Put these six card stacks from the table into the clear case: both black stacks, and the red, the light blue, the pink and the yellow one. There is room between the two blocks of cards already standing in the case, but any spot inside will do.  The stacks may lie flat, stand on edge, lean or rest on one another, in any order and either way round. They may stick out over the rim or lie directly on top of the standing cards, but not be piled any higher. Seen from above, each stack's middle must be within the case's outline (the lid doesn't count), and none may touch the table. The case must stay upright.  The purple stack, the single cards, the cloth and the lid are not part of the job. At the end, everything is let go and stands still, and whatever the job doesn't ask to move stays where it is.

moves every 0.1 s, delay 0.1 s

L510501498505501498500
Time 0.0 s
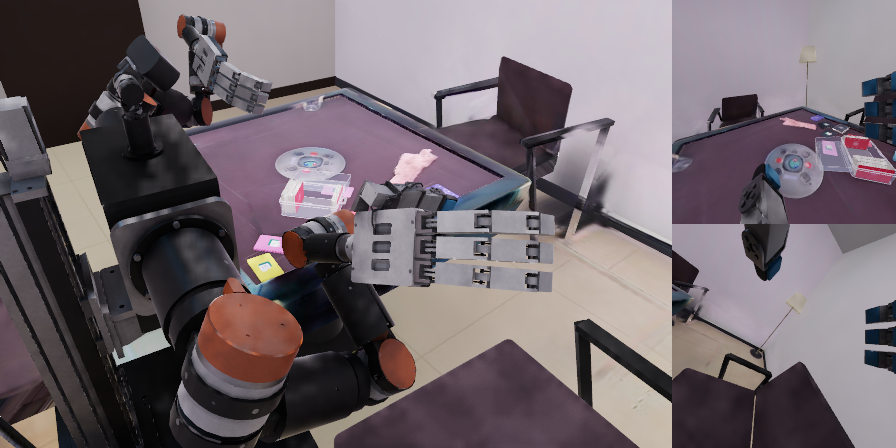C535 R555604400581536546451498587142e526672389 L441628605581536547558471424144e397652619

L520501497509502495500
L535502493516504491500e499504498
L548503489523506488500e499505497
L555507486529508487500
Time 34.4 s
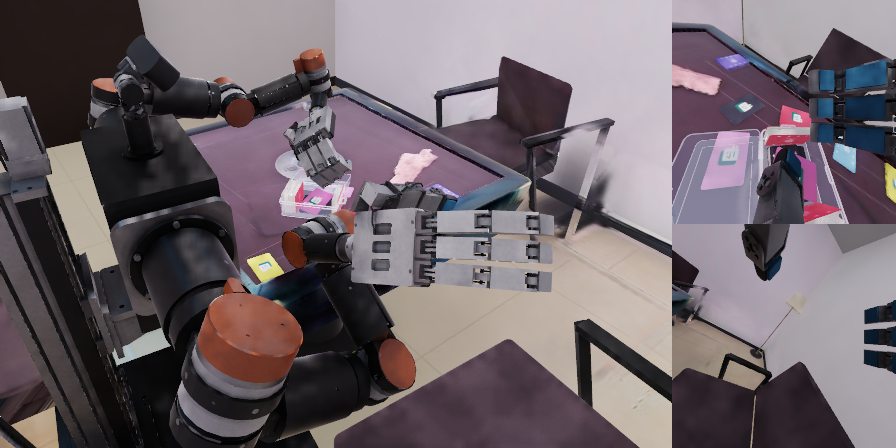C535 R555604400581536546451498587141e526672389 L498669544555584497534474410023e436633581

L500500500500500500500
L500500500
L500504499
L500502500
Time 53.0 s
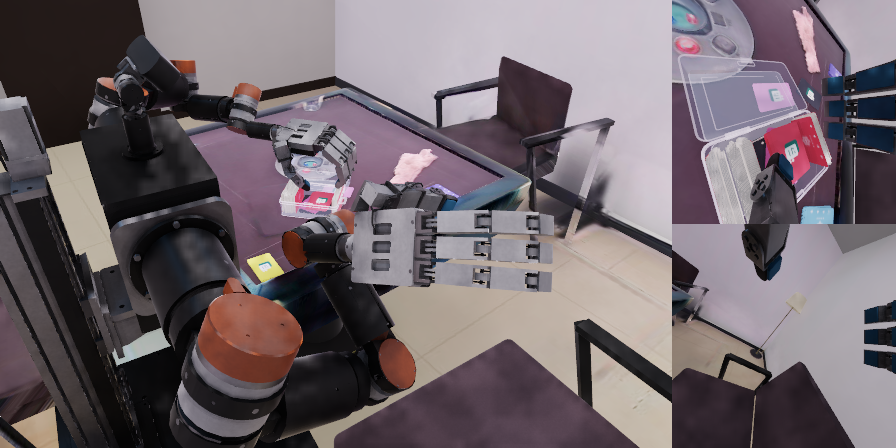C535 R555604400581536546451498587141e526672389 L494672547524597510597475506063e387643621

L500487500
L500484500
L499491485499505500500
L497499469499509500500
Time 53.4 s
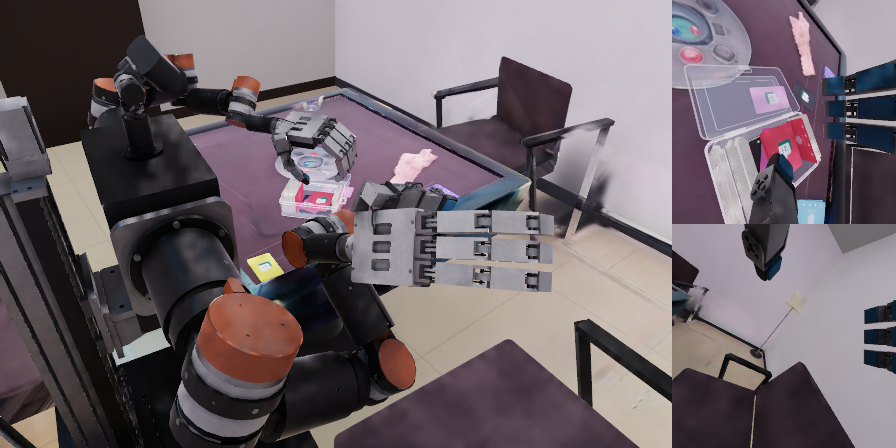C535 R555604400581536546451498587141e526672389 L494667544524597508597475503063e390638621

L495503451498512501500
L494505437497516501500
L494510434497518501500
L494515433497518501500
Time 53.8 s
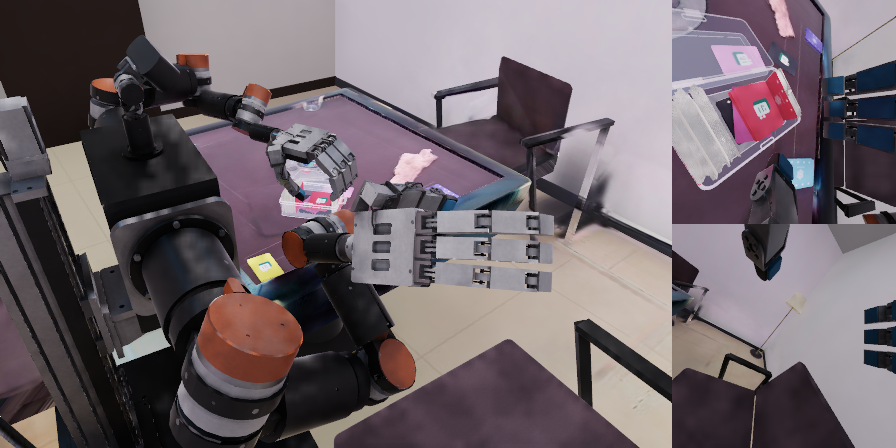C535 R555604400581536546451498587141e526672389 L491669519524597498595476482064e402638614

L494517440498516501500
L495517448498514501500
L496513463498510500500
L497509475499506500500
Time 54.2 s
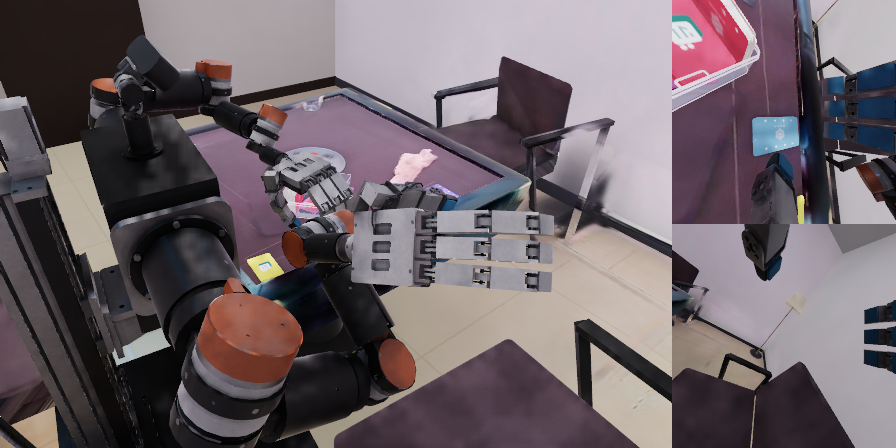C535 R555604400581536546451498587141e526672389 L489676497522597490590476464064e415640605

L499505487500503501500
L500501497
hold
hold
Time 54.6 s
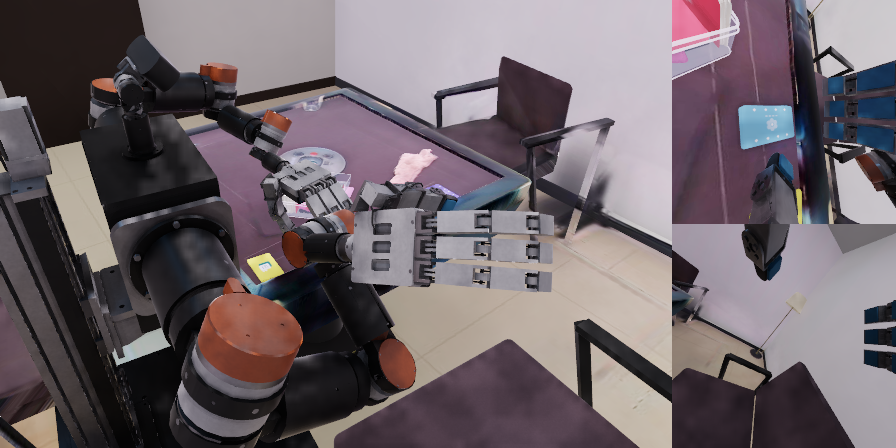C535 R555604400581536546451498587141e526672389 L489677493521597489589476461064e419640602

hold
L501507497500503500500
L502514494499506500500
L501516495500505500500
L501517497
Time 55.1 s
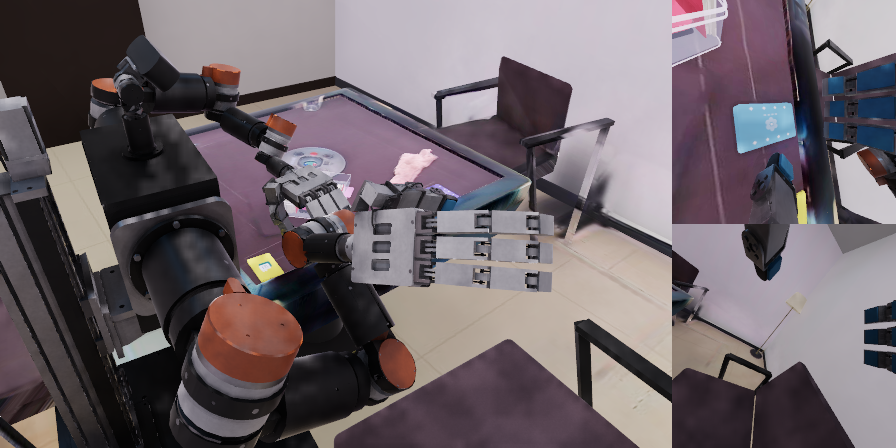C535 R555604400581536546451498587141e526672389 L490681492521597487587476456064e420641600

L501512499e499514498
L500507500e497512500
L500503500
hold
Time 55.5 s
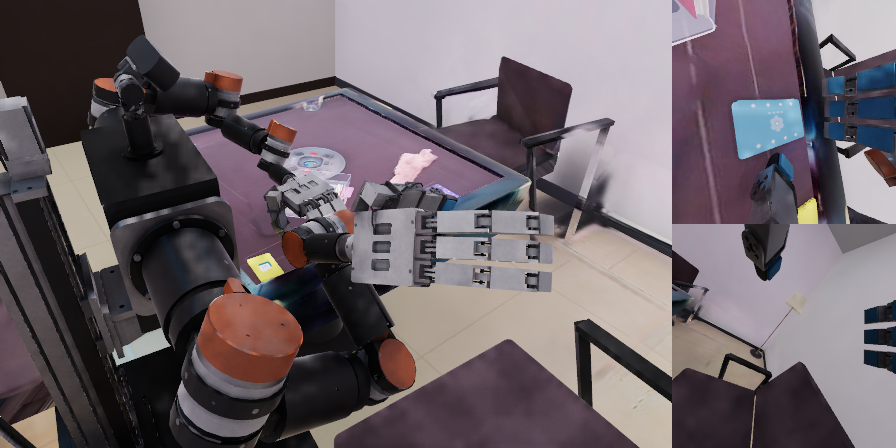C535 R555604400581536546451498587141e526672389 L490686491520597487586476455064e420645599

L503500505500499500500
L506500509500497500500
L510500514500495500500e492509506
L512500518500493500500e490510507
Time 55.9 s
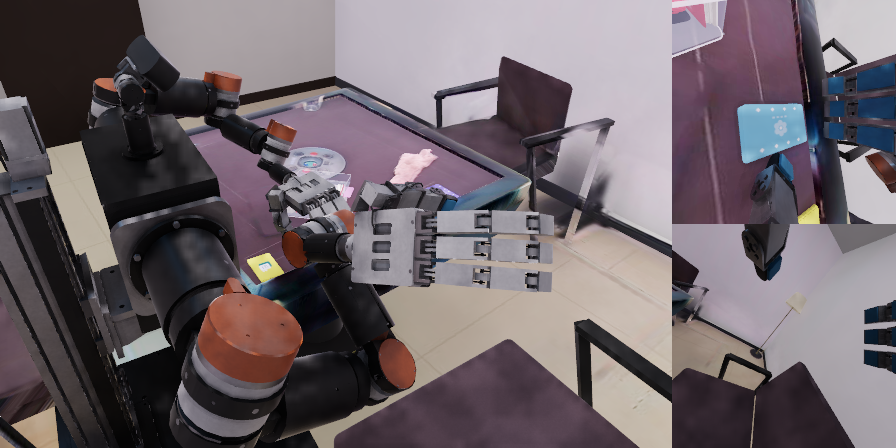C535 R555604400581536546451498587141e526672389 L492686494520597488588476458064e419646600

L514500519500492499500
L513500518499493500500
L514500518500493500500
L515500518500492500500
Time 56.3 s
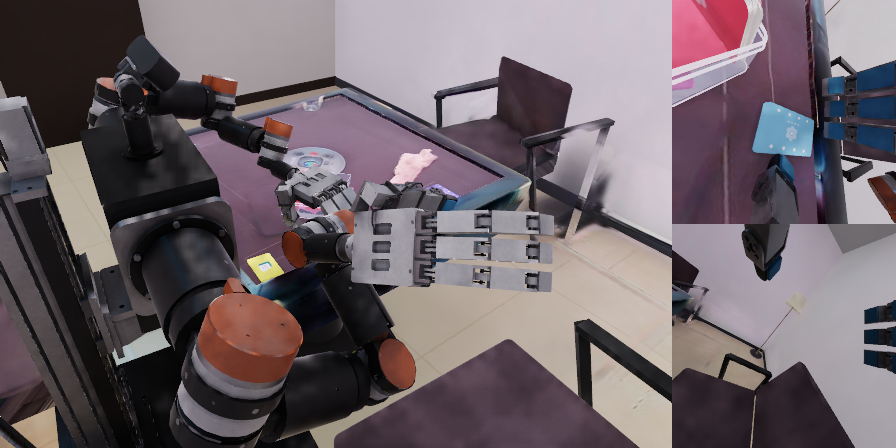C535 R555604400581536546451498587141e526672389 L498686502522597490592476468064e415649602

L515500517500492500500
L515500517500493500500
L516500516500493500500
L516500515500493500500
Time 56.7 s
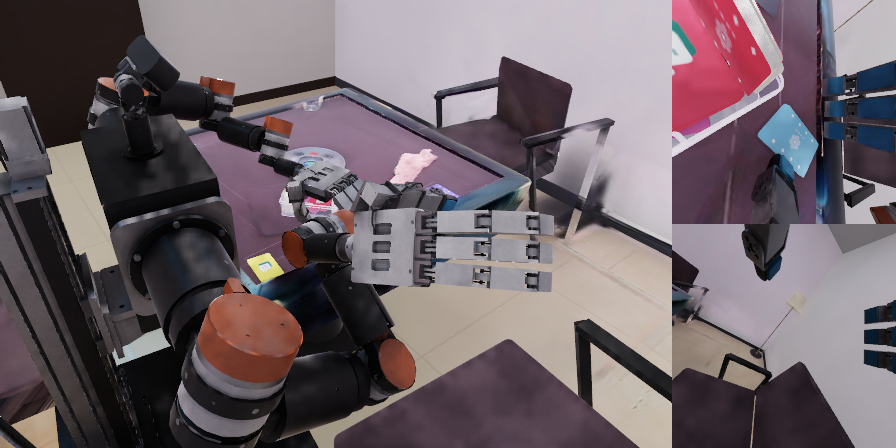C535 R555604400581536546451498587141e526672389 L505686511523597494595476481065e413652603

L512500512500494500500
L509500509500495500500
L505499505
L502498502
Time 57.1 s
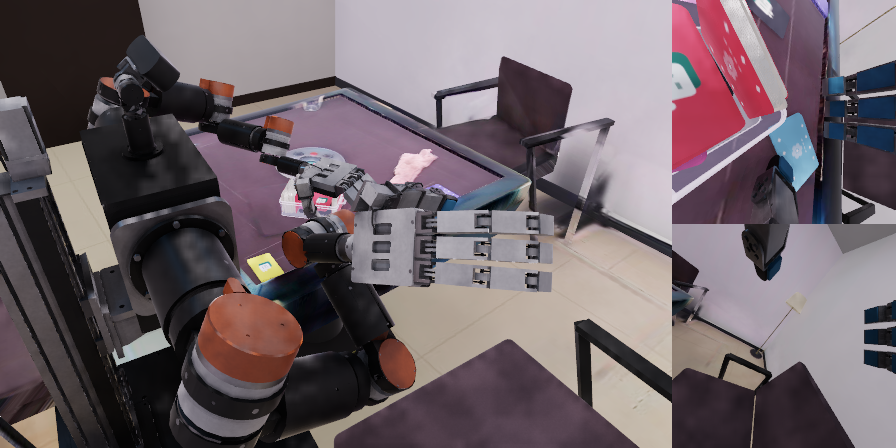C535 R555604400581536546451498587141e526672389 L509686514524597495596476487065e413652603

L499491500
L497484498
L498488503503496502500
L499494509506491504500
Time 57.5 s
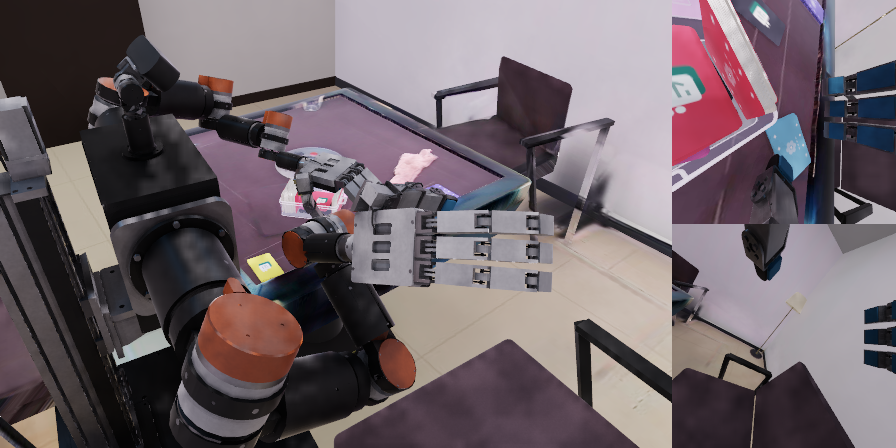C535 R555604400581536546451498587141e526672389 L509681515522598498597478490065e414649604

L498494511507489505500
L498493511507488506500
L498494508506491504500
L498495505504495502500
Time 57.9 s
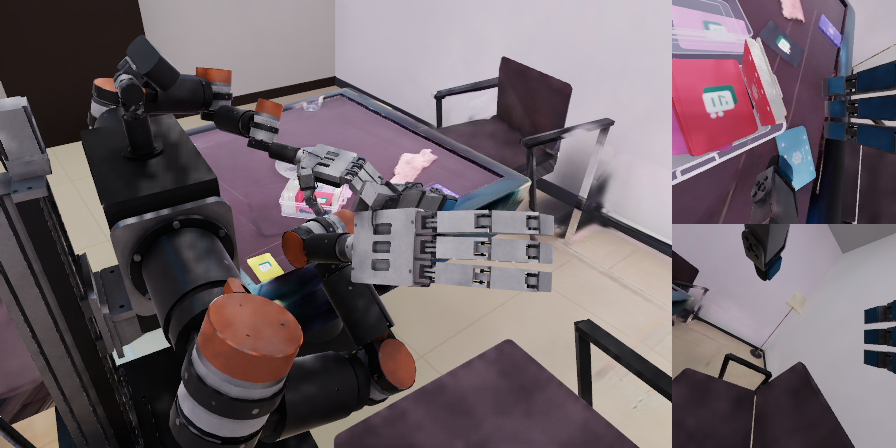C535 R555604400581536546451498587141e526672389 L508679520514599510599486504065e415644605

L500497502502497501500
hold
hold
hold
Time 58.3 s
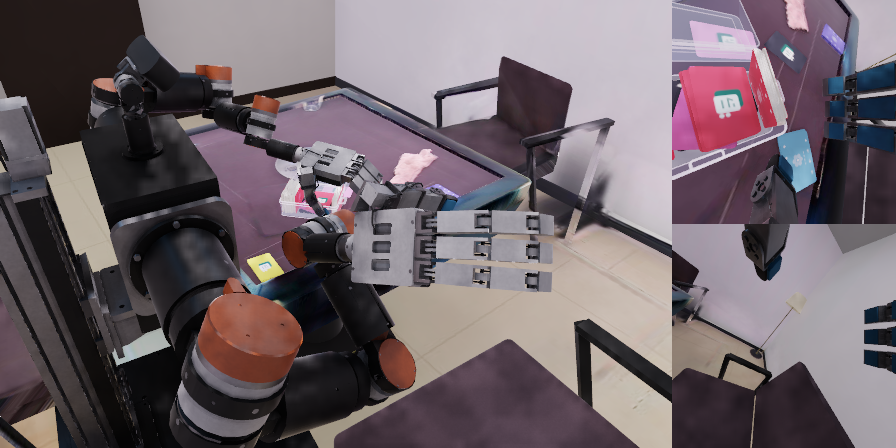C535 R555604400581536546451498587141e526672389 L508679521512598513599487507065e416642604

hold
L500508497500503500500
L501516493500505500500
L502518495500503501500
L501516497500502501500e498518497
L500511498e496519498
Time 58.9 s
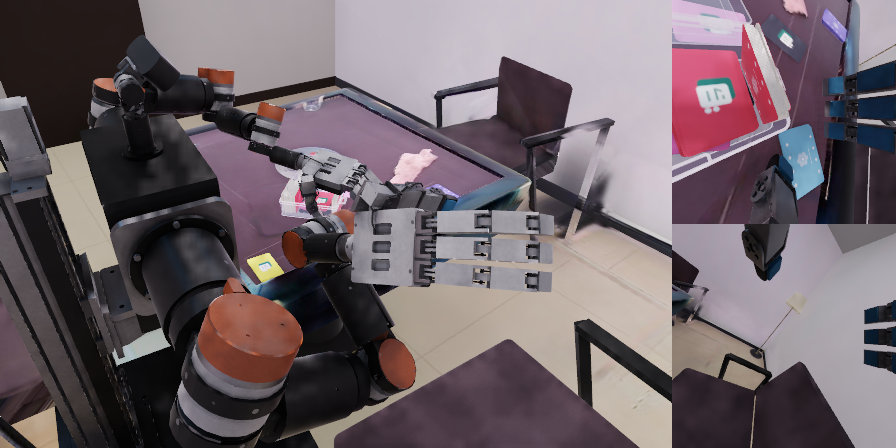C535 R555604400581536546451498587141e526672389 L509684519513598513599487502065e416644603

L499508499
L500505500
L500503500
hold
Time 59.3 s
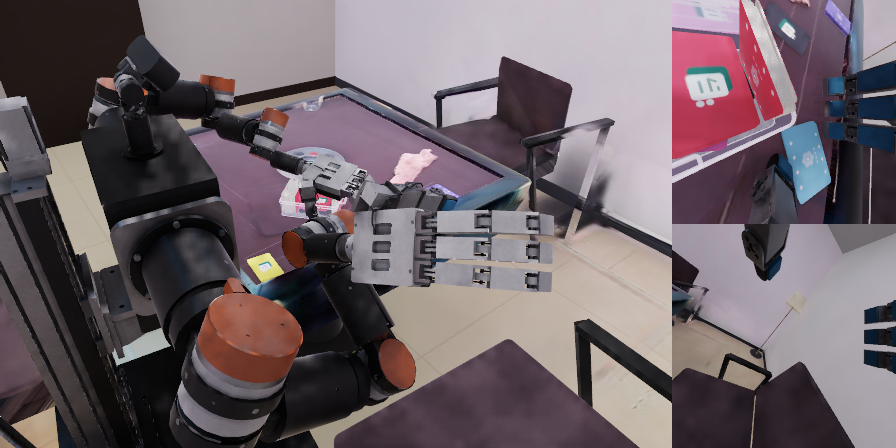C535 R555604400581536546451498587141e526672389 L508687518512599512599487501065e416649602

hold
hold
hold
hold
hold
hold
hold
hold
L501501501
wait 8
L500501502501500501500
L500501502501500502500
hold
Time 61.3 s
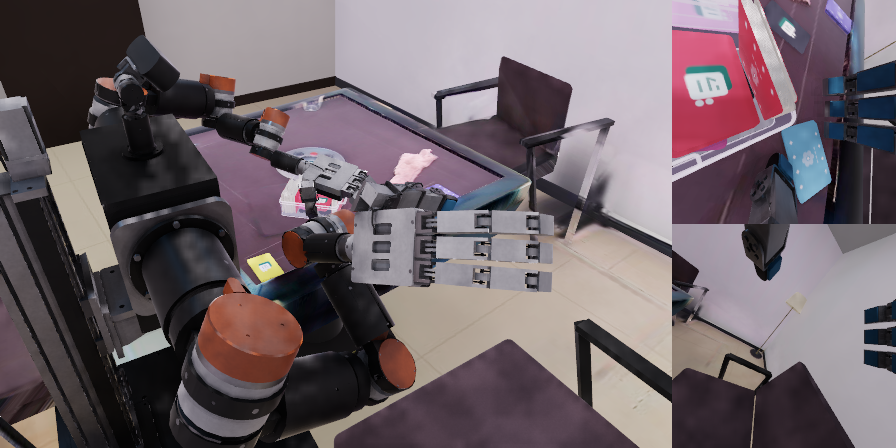C535 R555604400581536546451498587141e526672389 L508687518511599512599489501065e416648602

hold
hold
hold
L501501501500500500493
L500501501500500499493
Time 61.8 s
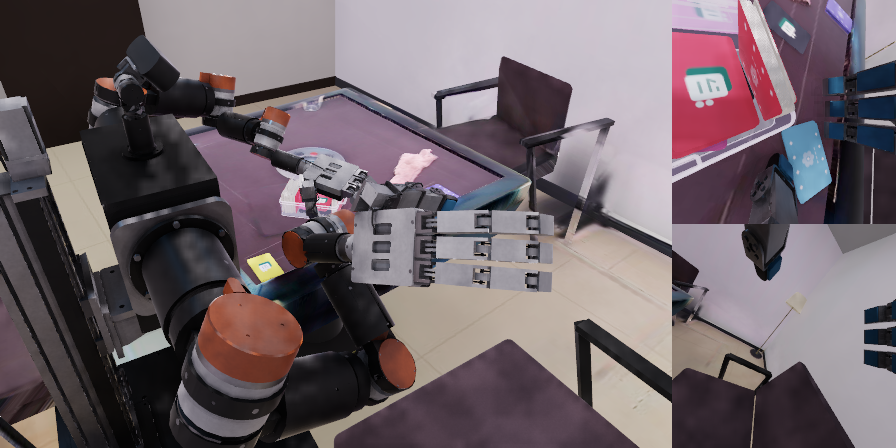C535 R555604400581536546451498587141e526672389 L509687518511599512599489501059e416648602

L500501501501499499496
hold
L500501500500500501495
L500501500500500501495
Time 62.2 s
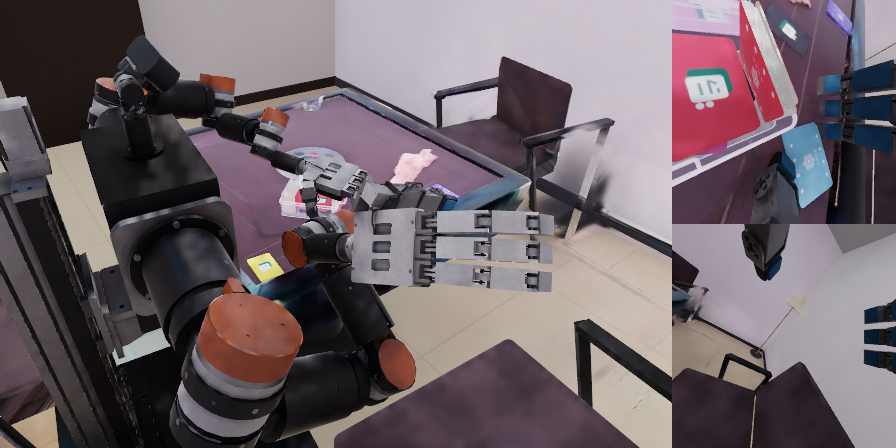C535 R555604400581536546451498587141e526672389 L509688518511599513599489501049e416649602

L500501500500500500495e499506499
L500501500500500501494e500505499
L500501499500500502493
L500500500501500502493
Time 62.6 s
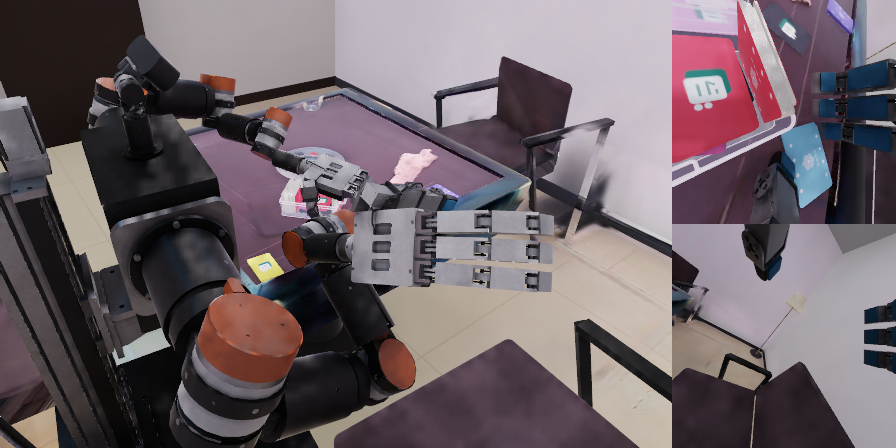C535 R555604400581536546451498587141e526672389 L509687518510599513599490501033e416648602

L499496500
L498491499
L497487499
L497484499
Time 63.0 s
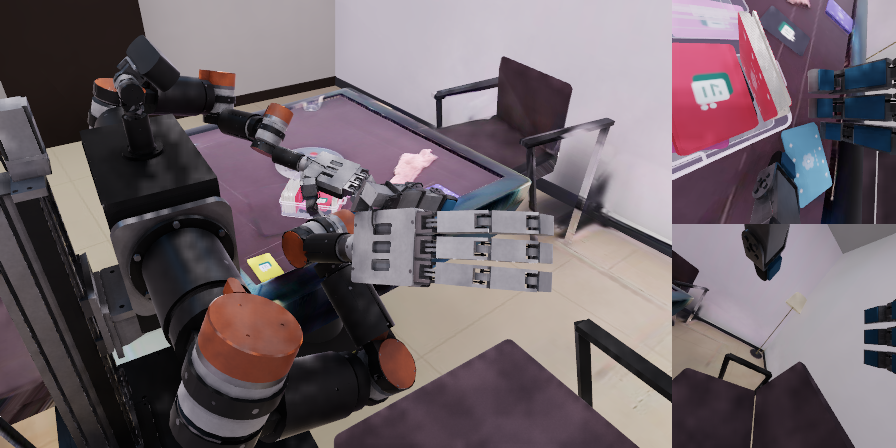C535 R555604400581536546451498587141e526672389 L508685518508599514600492501033e417645602

L499490499
L500497499
Le499506499
hold
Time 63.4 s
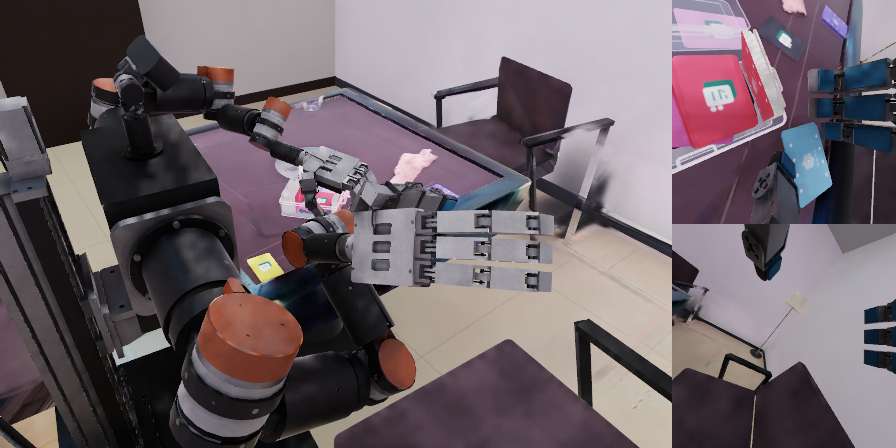C535 R555604400581536546451498587141e526672389 L508681518509599514600491501033e417643602

hold
hold
hold
hold
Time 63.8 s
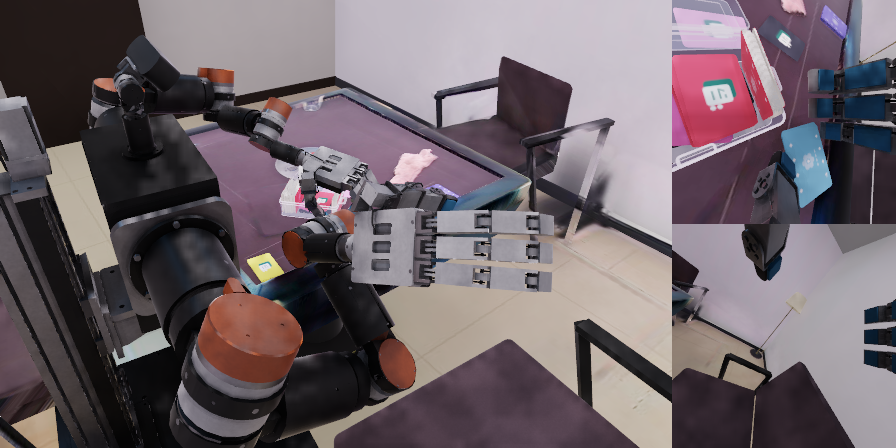C535 R555604400581536546451498587141e526672389 L508682517509599514600491501033e417643602

hold
hold
hold
L500493499500500500494
L500485497500500500494
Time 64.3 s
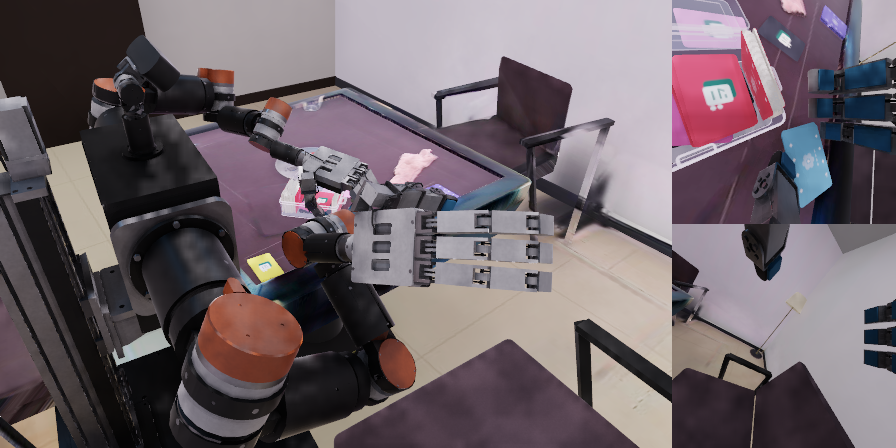C535 R555604400581536546451498587141e526672389 L508681517508599514600491501028e417643602

L497473502500499499500
L495464507500498498500
L490468524499497496500
L484475540498496495500
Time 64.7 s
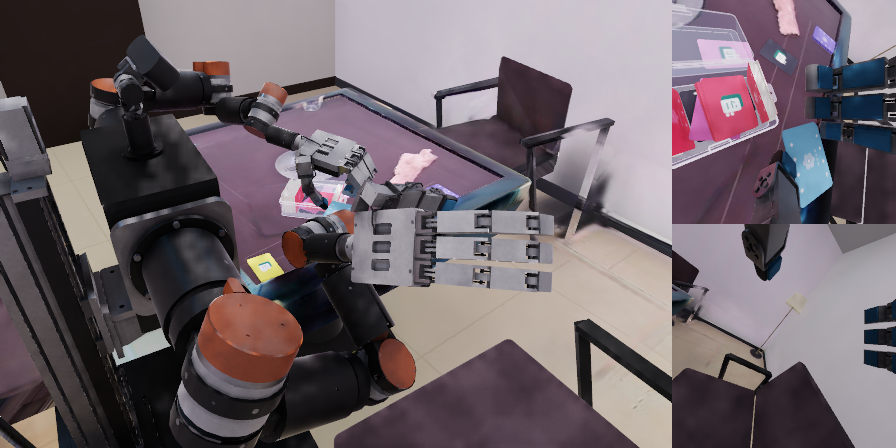C535 R555604400581536546451498587141e526672389 L505667522511599513599488504025e413639607

L484488549499495495500
L484498550498496495500
L486504543499497497500
L488508535500498498500
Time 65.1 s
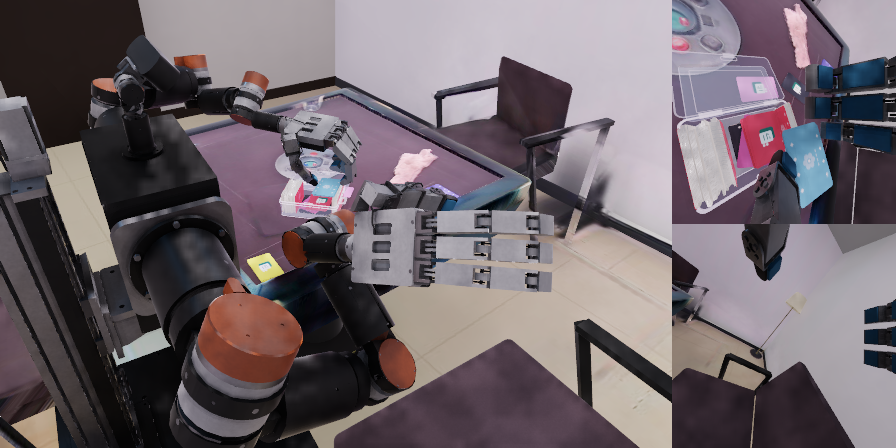C535 R555604400581536546451498587141e526672389 L498665542517598512598481510025e397638618

L492507524
L495507515
L498503507
hold
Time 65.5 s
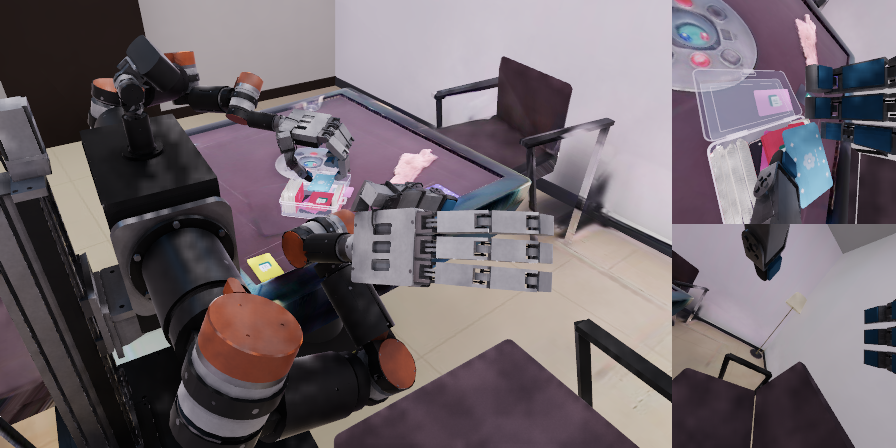C535 R555604400581536546451498587141e526672389 L495667549518598512598480510025e389637621

hold
hold
L499504500
L499507500
L500509500
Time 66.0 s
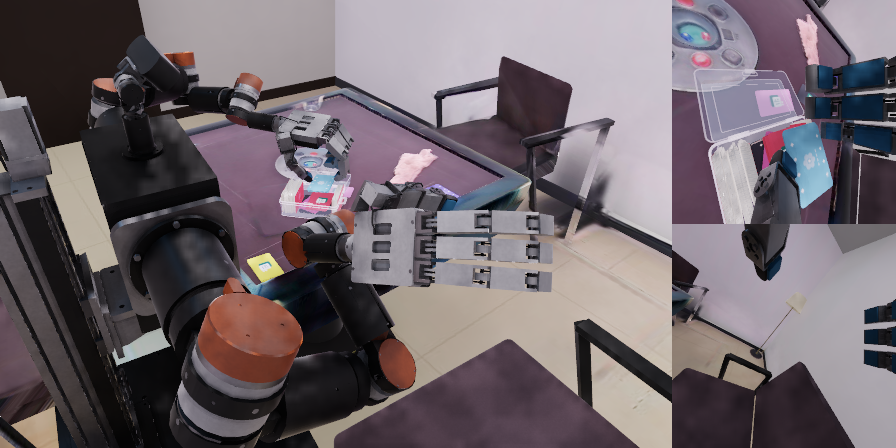C535 R555604400581536546451498587141e526672389 L495669549518598512598480510025e389639621

L500510500500499500500
L499509500
L499508500
L500505500
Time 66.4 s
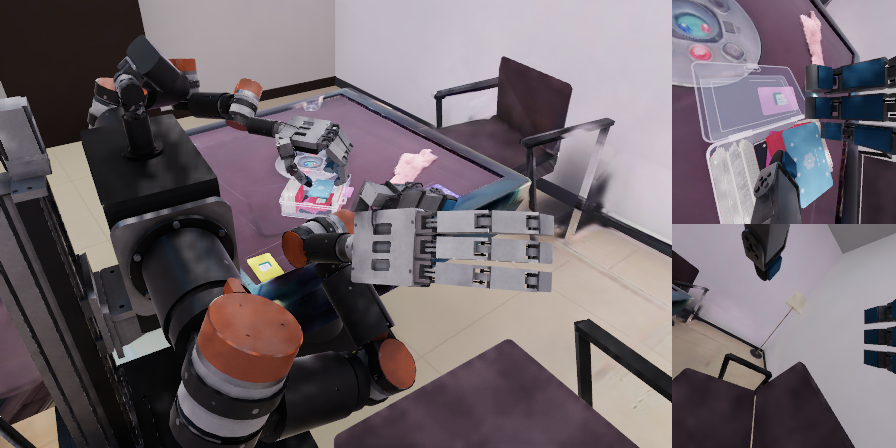C535 R555604400581536546451498587141e526672389 L495672549518598512597480511025e388642621

L500503499
L500502500500500500540
L500501500500500500540
L500500500500500500516
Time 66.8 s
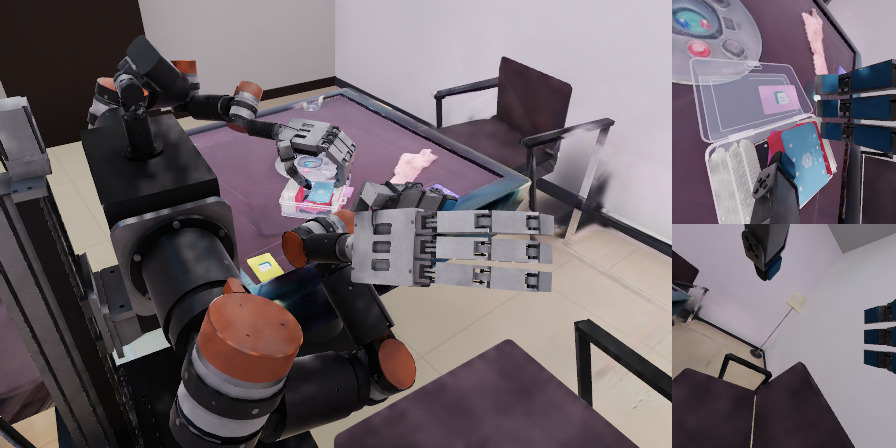C535 R555604400581536546451498587141e526672389 L495673549518598512597480511058e388643621

hold
hold
hold
hold
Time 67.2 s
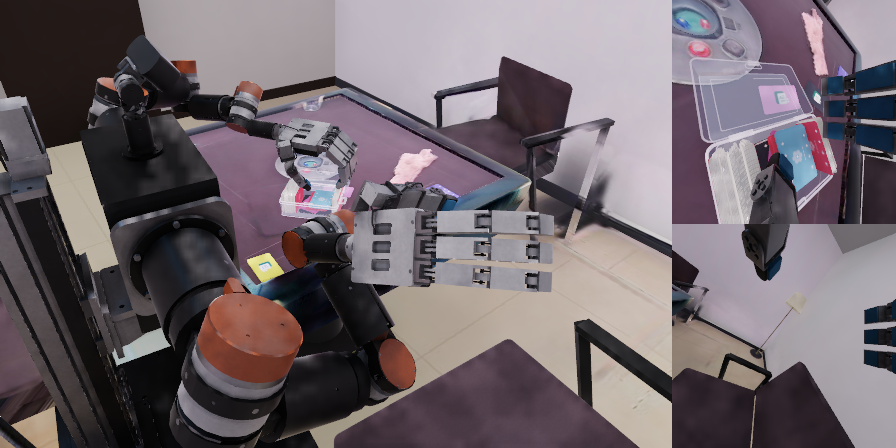C535 R555604400581536546451498587141e526672389 L495673549518598512597480511061e388643621

L501498500
L501497500
L500494500
L500492500
L500488500
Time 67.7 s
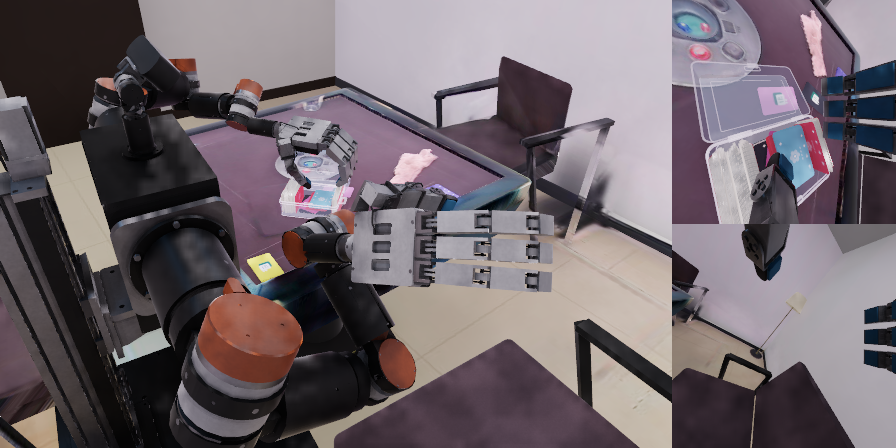C535 R555604400581536546451498587141e526672389 L495671549518598512597480511062e389642621

L500484500
L504481497496500497500
L508480494491500495500
L505486485487507487500
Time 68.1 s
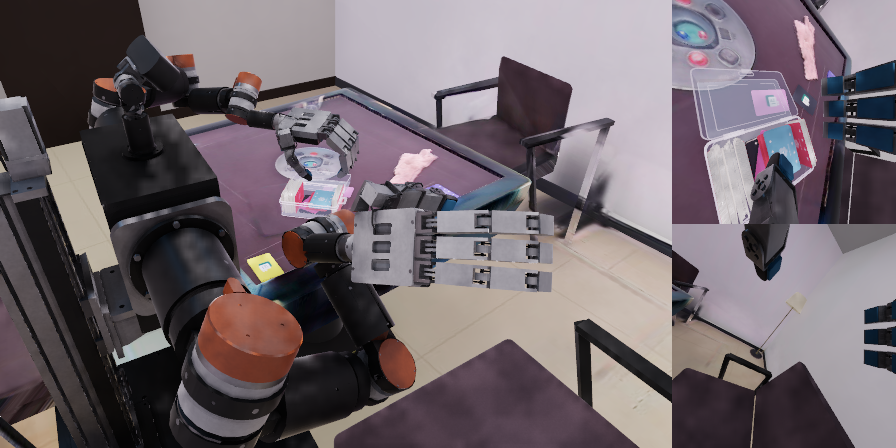C535 R555604400581536546451498587141e526672389 L496664548521597507597478512062e389641621

L502490478484513478500
L489498475487519481500
L478501470492525484500
L472505461500532491500
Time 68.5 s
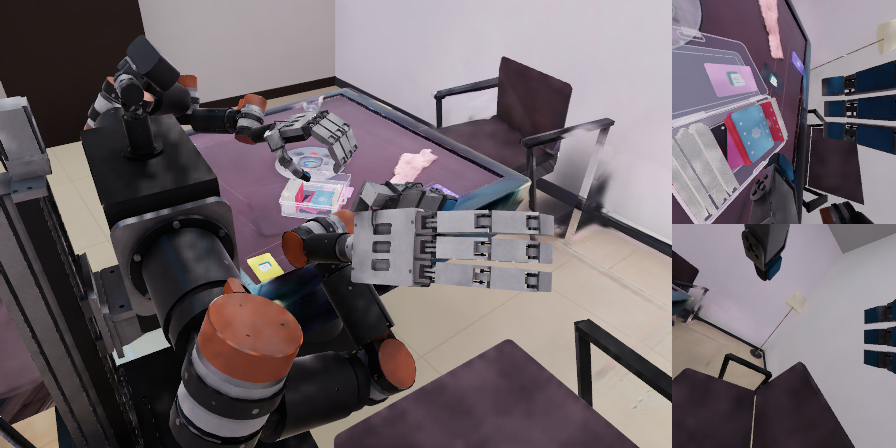C535 R555604400581536546451498587141e526672389 L492659535548584475585449491063e390652618

L468510452507536497500
L472512445509531502500
L476515440509526508500
L479515438507519511500e540498472
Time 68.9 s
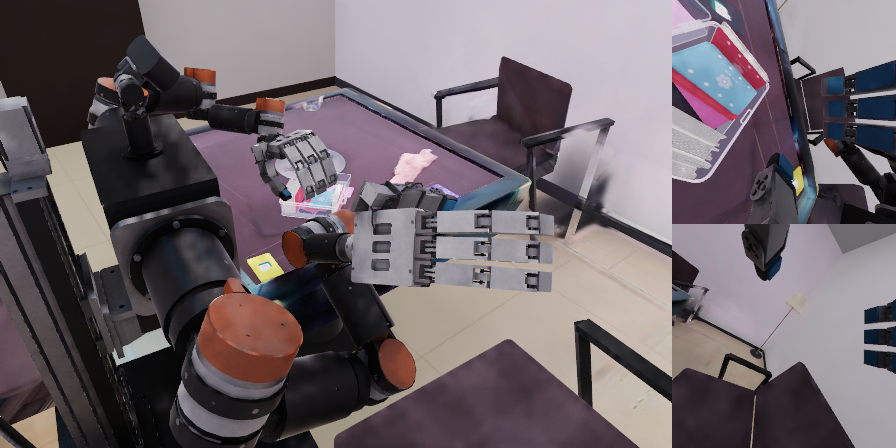C535 R555604400581536546451498587141e526672389 L479665511527590465572457446063e405647611

L483515436507513512500e535505469
L485513434506507509500
L487512434505502508500
L488512444506500504500
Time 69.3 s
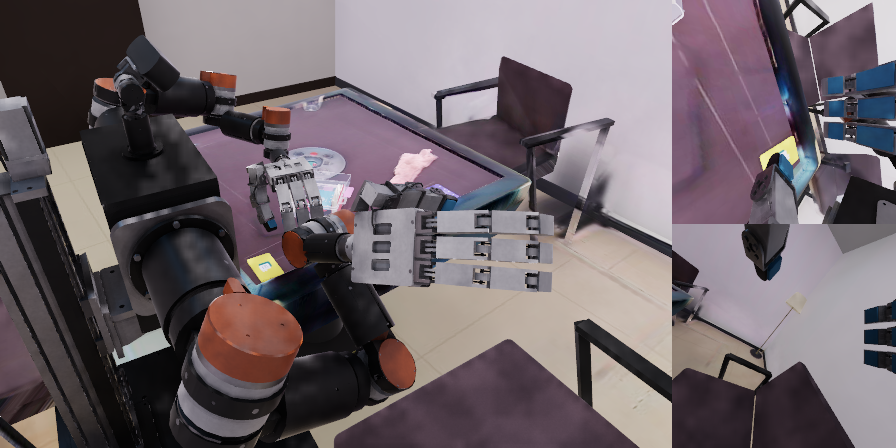C535 R555604400581536546451498587141e526672389 L473671486509595471571473435063e419645600

L491511453508498498500
L493509468508498496500
L495508481508499495500
L498504492504500497500
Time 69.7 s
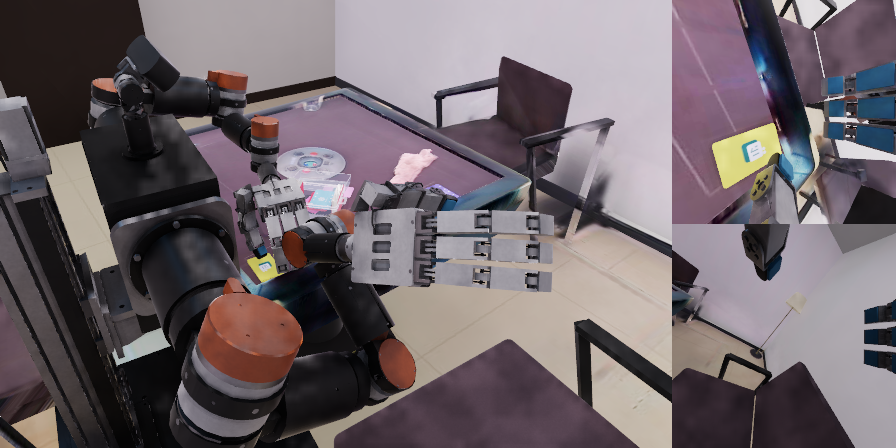C535 R555604400581536546451498587141e526672389 L470676468512598482573479435063e427642590

L498500498
hold
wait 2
L501508500
L501516500
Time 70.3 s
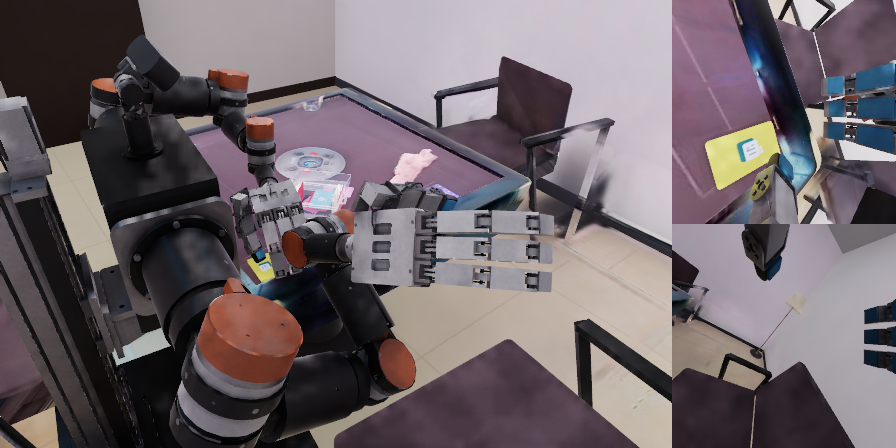C535 R555604400581536546451498587141e526672389 L470677467514598484572479434063e428641589

L500517500
L500516500
L500511500
L500507500
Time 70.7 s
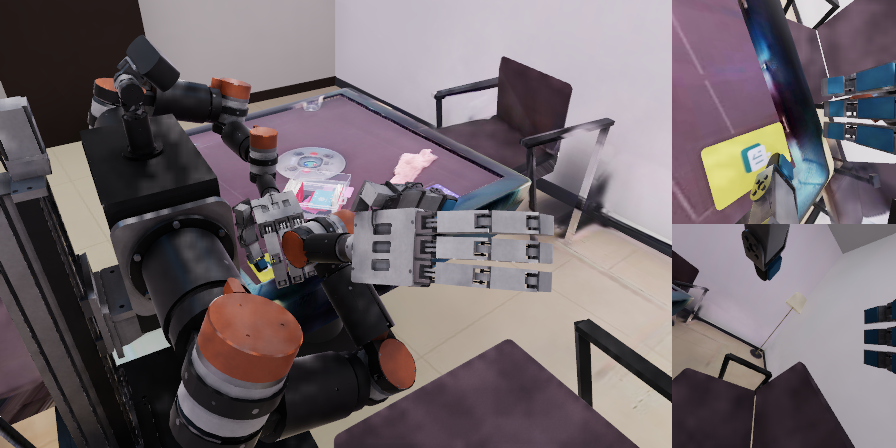C535 R555604400581536546451498587141e526672389 L470684467514598484572479434063e427647588

L500504500
hold
hold
hold
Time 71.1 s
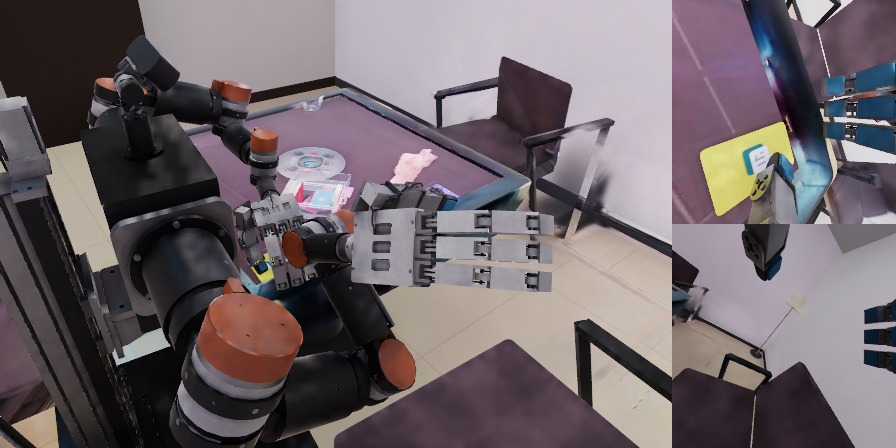C535 R555604400581536546451498587141e526672389 L470685467514598484572479434063e427648588

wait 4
L501500506
L502501512
L502501507
L502500507
L503500512
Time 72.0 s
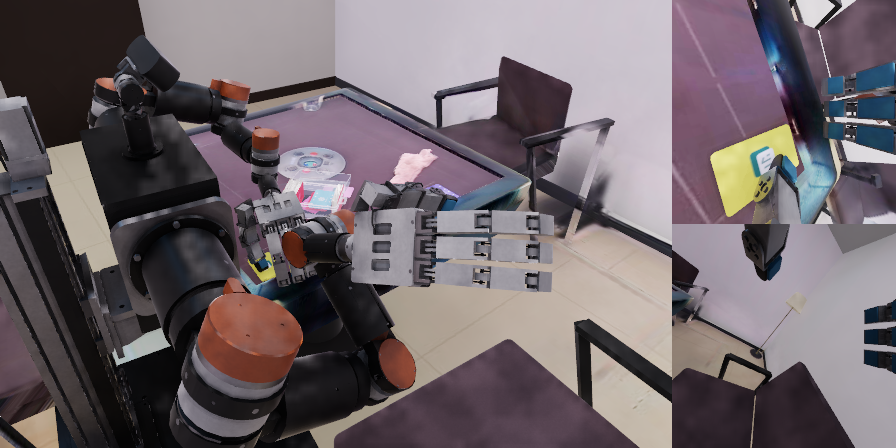C535 R555604400581536546451498587141e526672389 L471685471514598484572479434062e425648590

L503500508
L503500508
L503501512
L502501508e494508504
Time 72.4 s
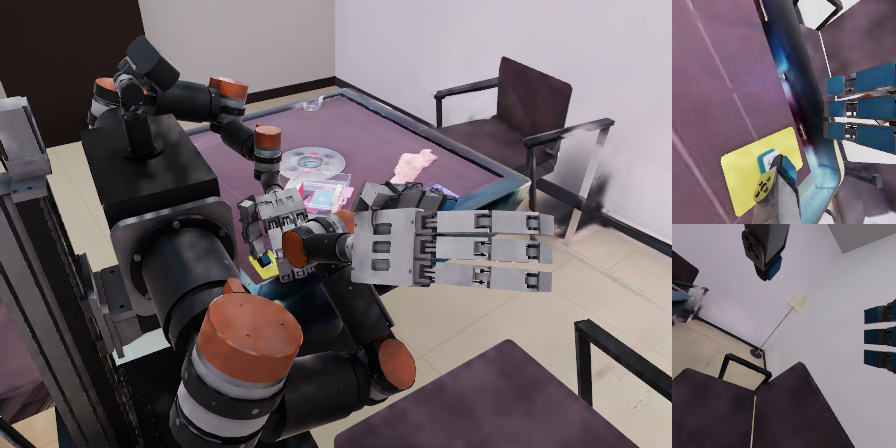C535 R555604400581536546451498587141e526672389 L472685475514598484572479434062e424648592

L502500507e494509504
L503500510
L502500508
L502500507
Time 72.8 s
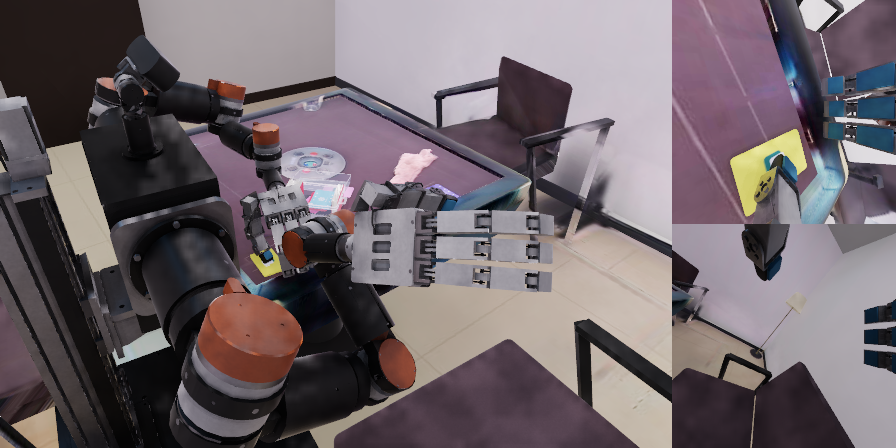C535 R555604400581536546451498587141e526672389 L472685479514598484572479434062e422650595

L503501508
L503501508
L502500506e495508502
L501498503e496507501
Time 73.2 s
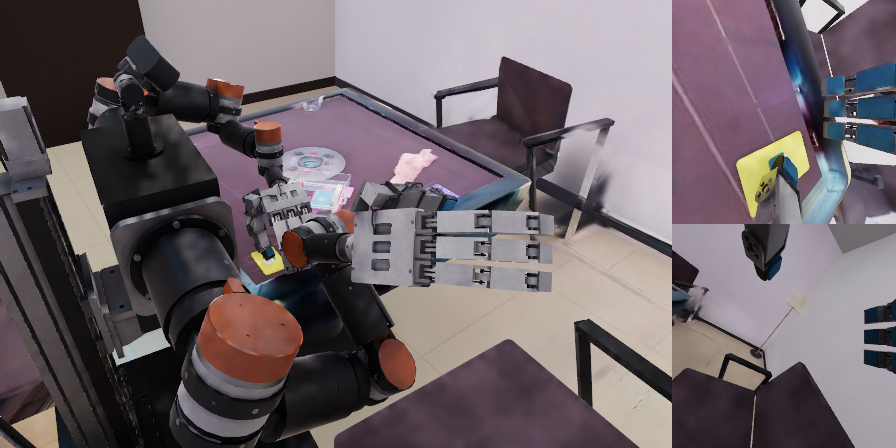C535 R555604400581536546451498587141e526672389 L473686482513598484572479434062e421650596

L500497500
L500492500
L500488500
L500488500
